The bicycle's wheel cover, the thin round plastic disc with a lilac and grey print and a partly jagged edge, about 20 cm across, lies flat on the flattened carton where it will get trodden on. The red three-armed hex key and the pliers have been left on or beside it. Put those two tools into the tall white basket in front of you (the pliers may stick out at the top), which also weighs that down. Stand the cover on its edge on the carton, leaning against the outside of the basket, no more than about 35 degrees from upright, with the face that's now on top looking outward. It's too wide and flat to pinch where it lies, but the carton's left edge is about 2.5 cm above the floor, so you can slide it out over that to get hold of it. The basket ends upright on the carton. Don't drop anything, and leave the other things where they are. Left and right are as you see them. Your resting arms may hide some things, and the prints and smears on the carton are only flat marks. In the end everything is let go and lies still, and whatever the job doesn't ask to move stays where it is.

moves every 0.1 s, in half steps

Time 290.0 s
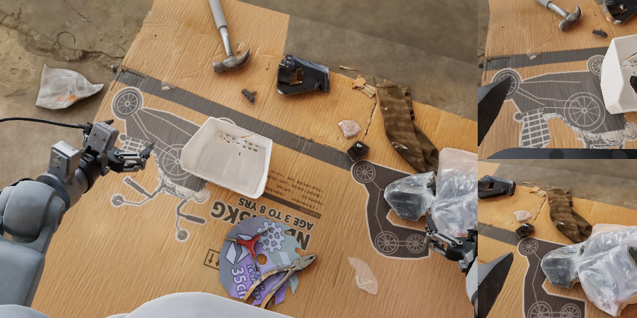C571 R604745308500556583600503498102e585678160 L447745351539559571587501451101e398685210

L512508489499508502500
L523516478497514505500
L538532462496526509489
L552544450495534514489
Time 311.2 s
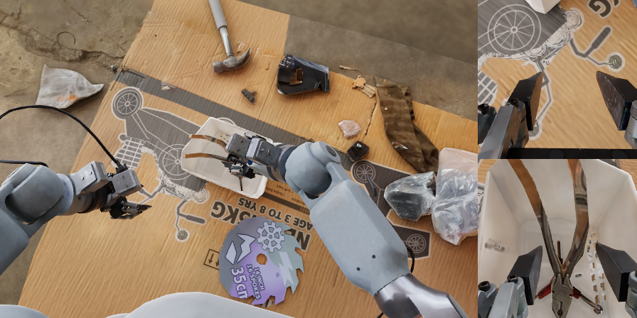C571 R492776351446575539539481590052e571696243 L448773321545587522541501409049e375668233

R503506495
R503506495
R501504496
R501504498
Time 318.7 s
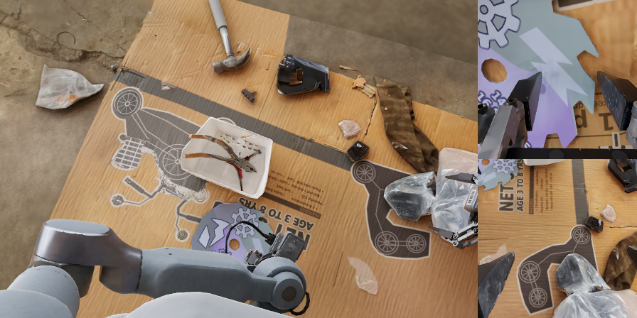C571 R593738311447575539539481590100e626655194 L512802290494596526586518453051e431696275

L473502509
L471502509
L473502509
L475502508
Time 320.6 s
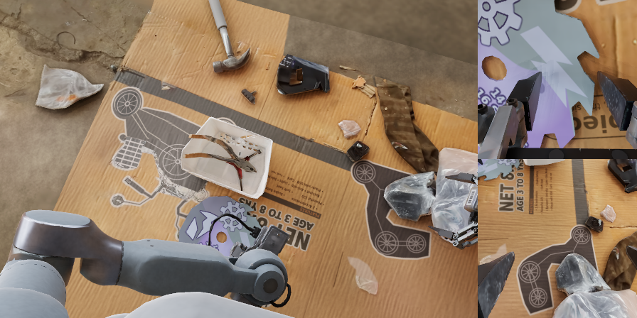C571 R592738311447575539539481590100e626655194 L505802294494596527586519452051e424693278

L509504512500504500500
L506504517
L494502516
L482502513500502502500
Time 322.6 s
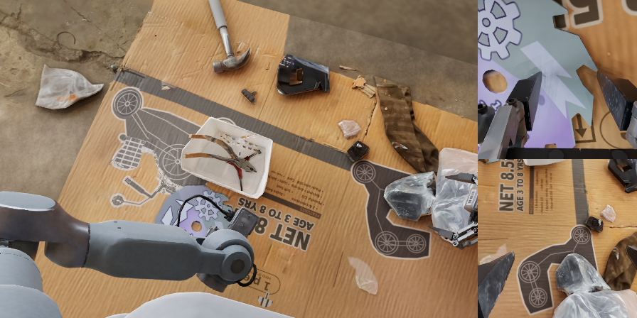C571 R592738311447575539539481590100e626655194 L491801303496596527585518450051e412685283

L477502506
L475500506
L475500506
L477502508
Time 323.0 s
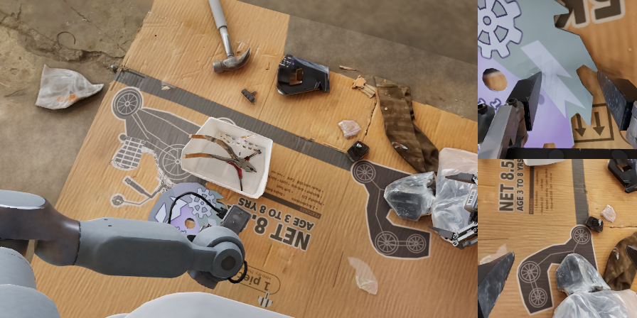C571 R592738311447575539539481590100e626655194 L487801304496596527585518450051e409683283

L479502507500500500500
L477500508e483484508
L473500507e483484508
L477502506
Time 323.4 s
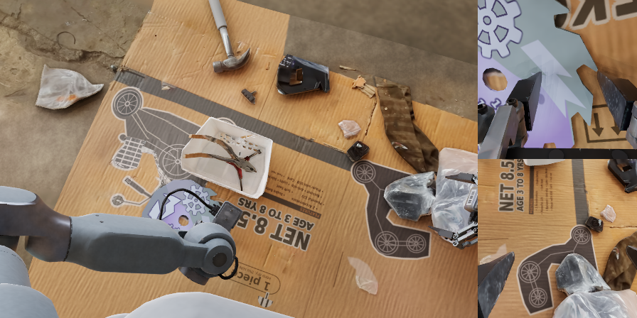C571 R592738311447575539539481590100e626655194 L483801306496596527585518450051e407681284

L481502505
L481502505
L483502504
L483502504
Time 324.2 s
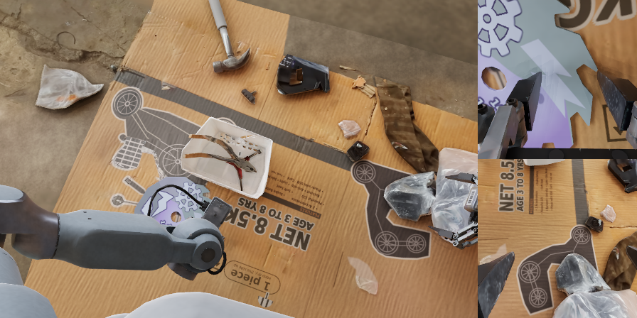C571 R592738311447575539539481590100e626655194 L478801308496596527585517450051e403678285

L496502499
L496502499
L496502499
L496502499
L496502499
L496502499
L488502503
L481500507500502500500
L476500510
L476500510
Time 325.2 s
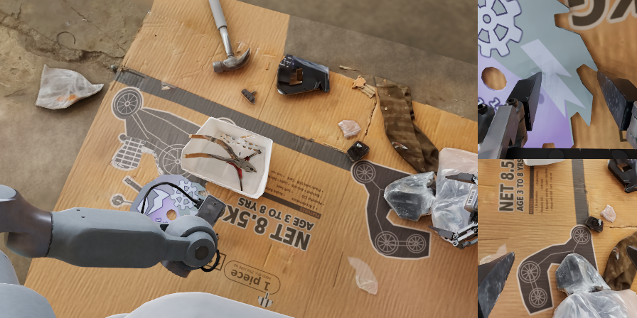C571 R592738311447575539539481590100e626655194 L475801309497596527585517450051e400677285

L480500509
L480500509500502500500
L480502509
L478500510500504500500
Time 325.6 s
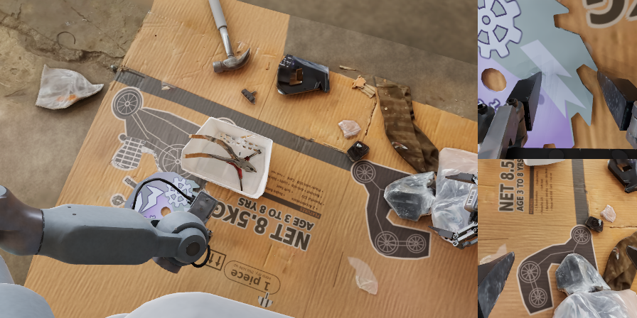C571 R592738311447575539539481590100e626655194 L472801311498596527584516449051e398674285

L478500510
L477500508
L481500507
L480500509
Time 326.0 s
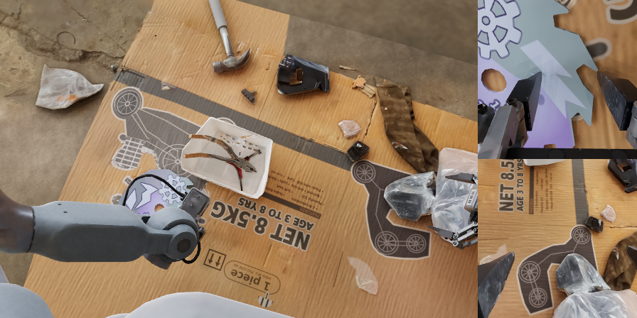C571 R592738311447575539539481590100e626655194 L468801313498596527584516448051e395672285

L480500509500504502500
L480500509
L480502509
L480502509
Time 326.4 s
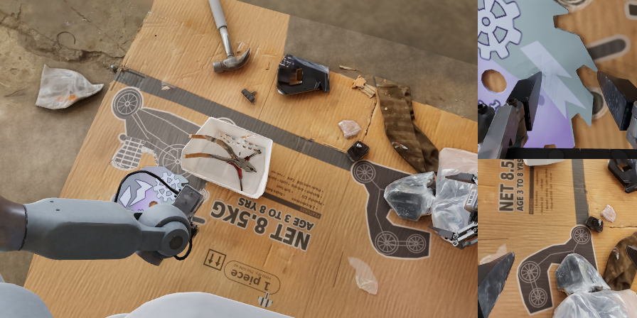C571 R592738311447575539539481590100e626655194 L464801314498596527583516447051e393670285

L478500510
L474500511500502500500e490482511
L476500510e492482510
L478500512500502502500
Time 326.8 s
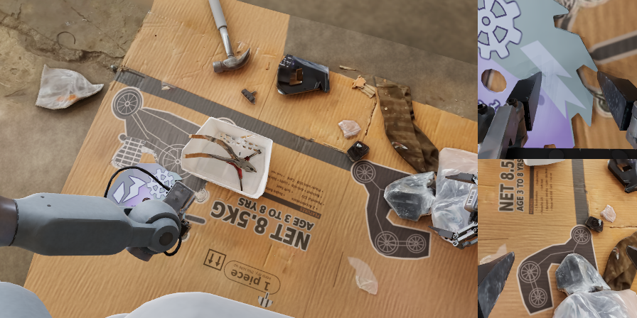C571 R592738311447575539539481590100e626655194 L460801316499596527582516446051e391667286

L482502511
L482500511500502500500
L476500510
L476500510500502502500
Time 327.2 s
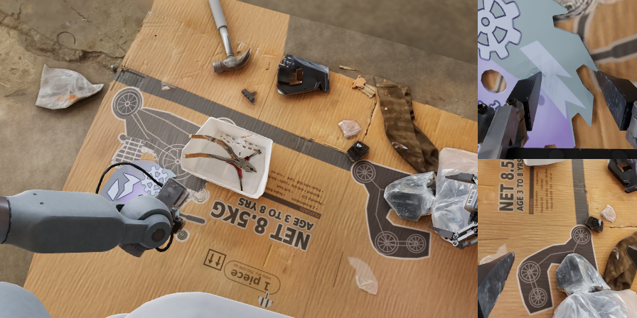C571 R592738311447575539539481590100e626655194 L457800318499596527582516445051e390665286

L480500509
L480502509499504502500
L480502509
L480500511
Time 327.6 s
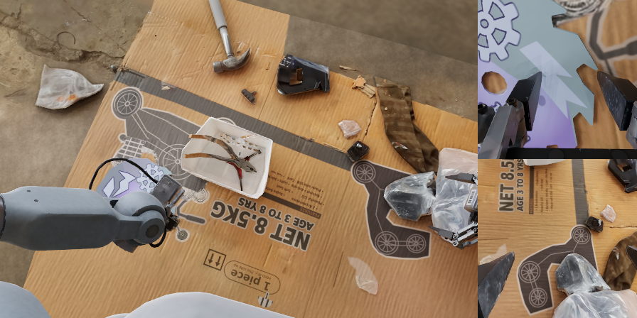C571 R592738311447575539539481590100e626655194 L453800319499596526581516443051e388663286

L482500509
L483502506
L485502506
L483502506500502500500
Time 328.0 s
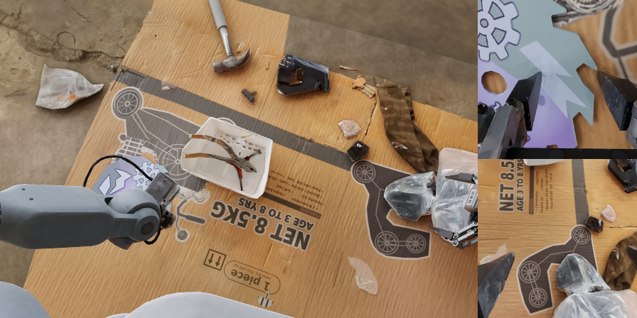C571 R592738311447575539539481590100e626655194 L451800320499597526581516443051e387662286

L487502505
L490502502
L494502501
L494502501
L494502501
L494502501
L494502501
L496502501
L487500505
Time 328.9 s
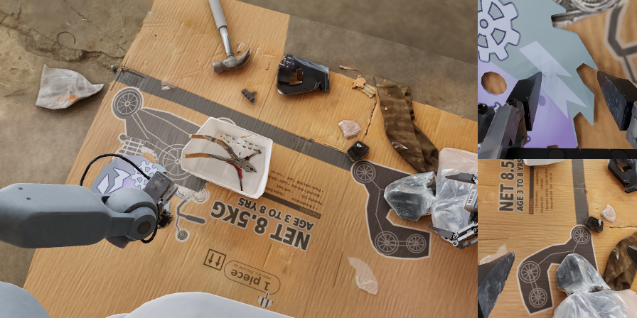C571 R592738311447575539539481590100e626655194 L450800321500597526580516443051e387661286

L480500509
L474500512
L478500512
L478500512
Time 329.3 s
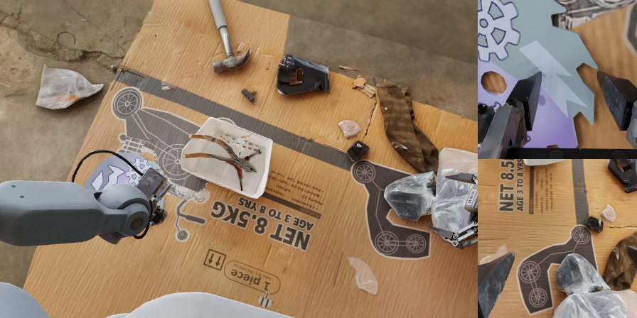C571 R592738311447575539539481590100e626655194 L446800323499597526580516443051e385659286

L478500512
L478500510500498502500
L478500510
L480500509
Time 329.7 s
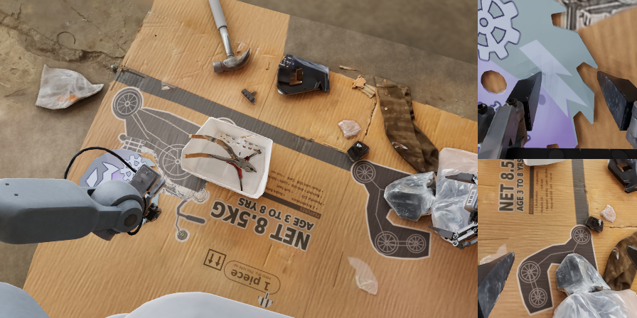C571 R592738311447575539539481590100e626655194 L442800325499596526581516443051e384658285

L476500512
L476500512
L478500512501500504500
L478500510
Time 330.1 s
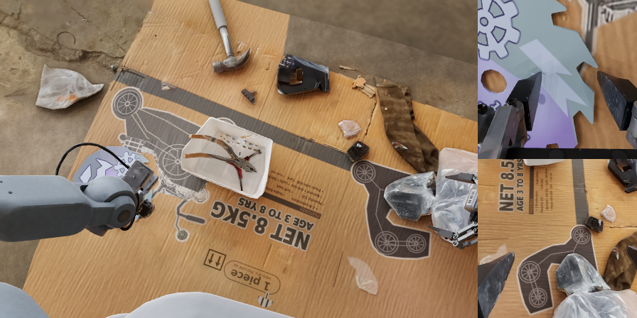C571 R592738311447575539539481590100e626655194 L439800327498596527581517443051e383657285

L478500510
L476500510
L478500510
L478500510
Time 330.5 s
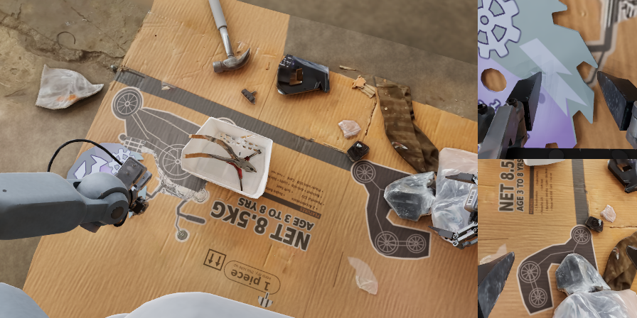C571 R592738311447575539539481590100e626655194 L435800328498596527581518443051e382655285

L478498510e498488509
L478498510e500488508
L480498511
L482498511
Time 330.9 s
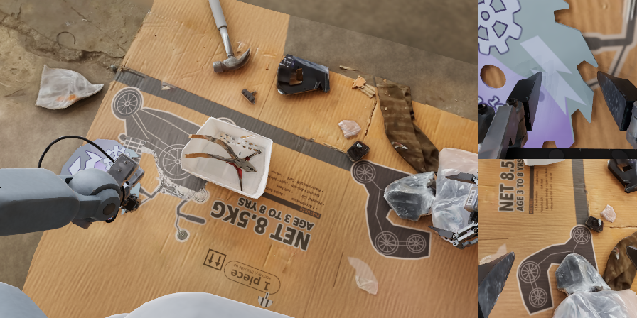C571 R592738311447575539539481590100e626655194 L430799330497596526580518443051e381653286

L480498511500500502500
L482498511
L484500512
L482498511
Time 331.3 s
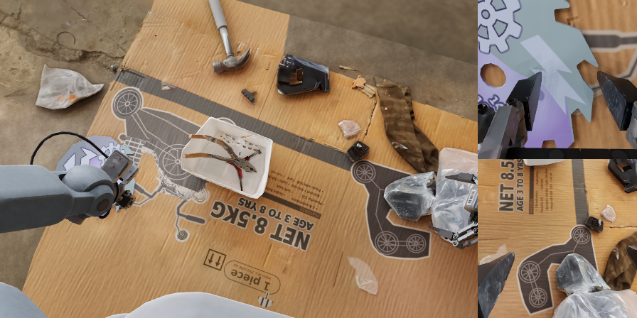C571 R592738311447575539539481590100e626655194 L427799332497596526580518443051e381652285

L478498512502498501500
L487500507
L493500506
L491500506
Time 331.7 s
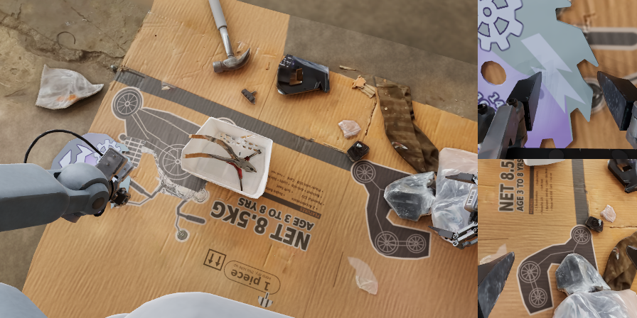C571 R592738311447575539539481590100e626655194 L424799333496596527581519444051e380651285

L489500507
L483500508
L483500508
L483498508
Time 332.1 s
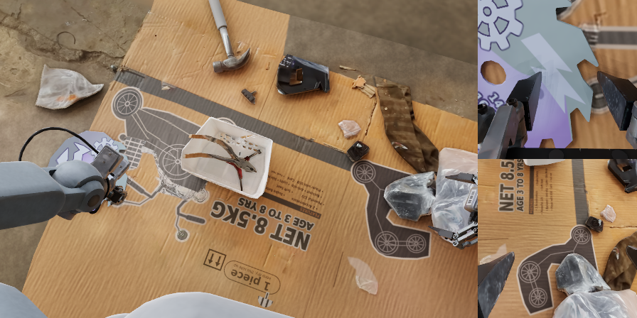C571 R592738311447575539539481590100e626655194 L422799335496596527581519444051e380650285

L489500505
L496500501
hold
hold
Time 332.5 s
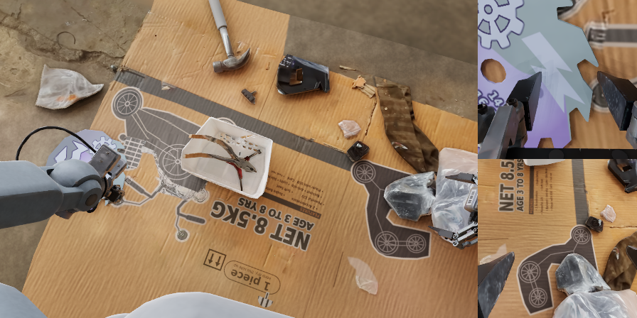C571 R592738311447575539539481590100e626655194 L421799335496596527581519444051e379650285

L505482497500502502500
L510464491
L504458493507518502500
L493464498513532503500
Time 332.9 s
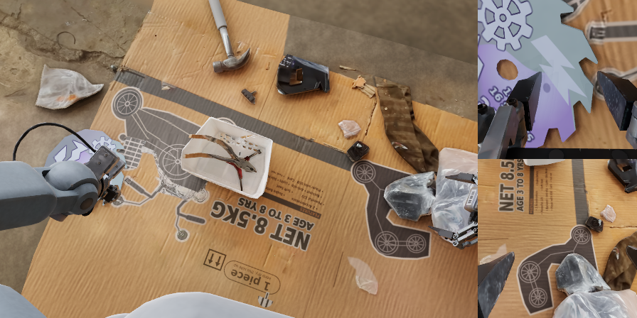C571 R592738311447575539539481590100e626655194 L420793335495595530577523440051e377647283

L473470492516540506495
L467470492518544508495
L462476489518546508500
L460482489518546508500
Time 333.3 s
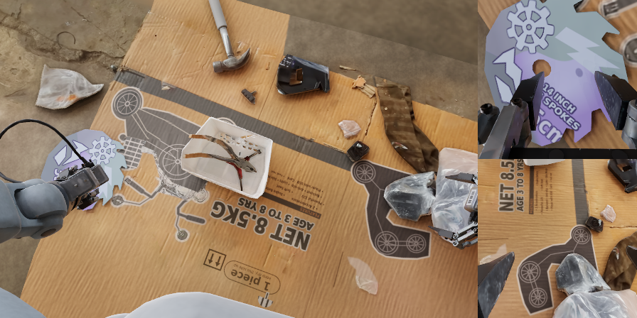C571 R592738311447575539539481590100e626655194 L412787336501589545552538424046e371639278

L454490487519544510500
L447496484519544510500
L443498485519544510500
L441496488519544512500
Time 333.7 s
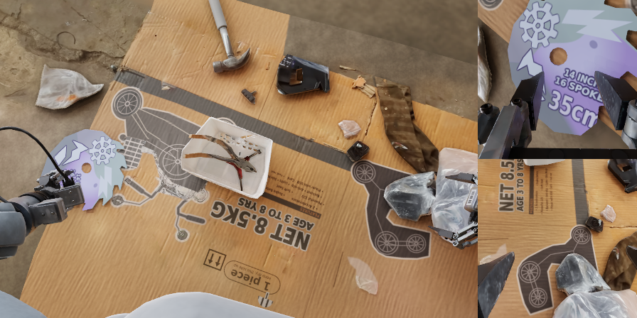C571 R592738311447575539539481590100e626655194 L402784335515581557517555418046e368635275

L441496488519544512500
L439496488519544512500
L436498489519544512500
L436498491519544512500e499516488
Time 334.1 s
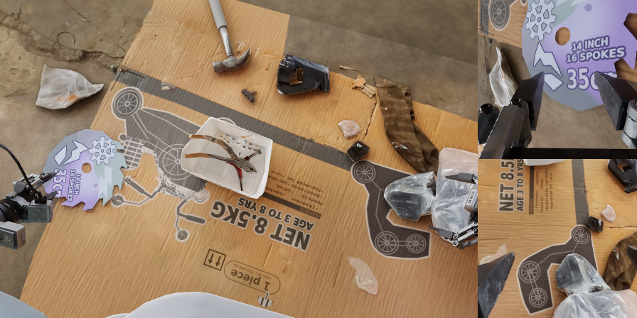C571 R592738311447575539539481590100e626655194 L391782333530573561486567427046e368636273

L446506489519544512500e504530493
L453512491519544512500
L470528489517540512500
L478536487517536510500
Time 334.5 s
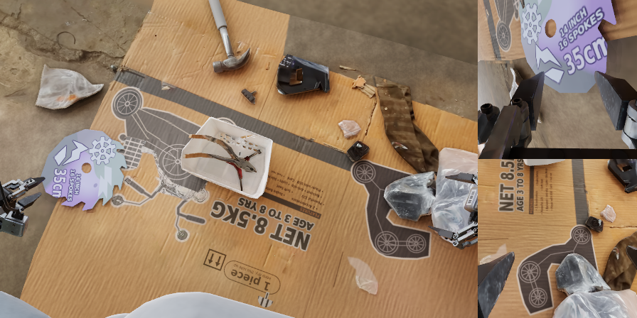C571 R592738311447575539539481590100e626655194 L384784332544567560460575446046e371644274

L490534486512528507500
L489528488508520506500
L493514496503510503500
L497508497
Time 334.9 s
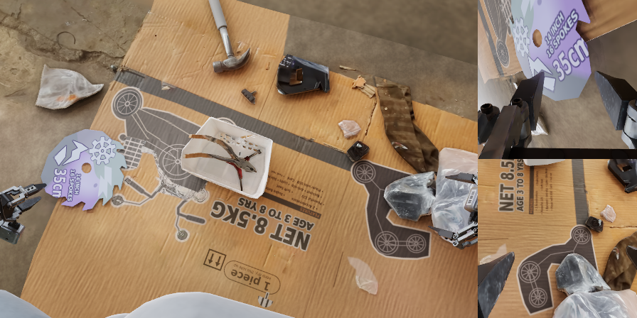C571 R593738311447575539539481590100e626655194 L383789331549565558452576456046e374652274

L501504498
L503504497
L505504497
L505504497
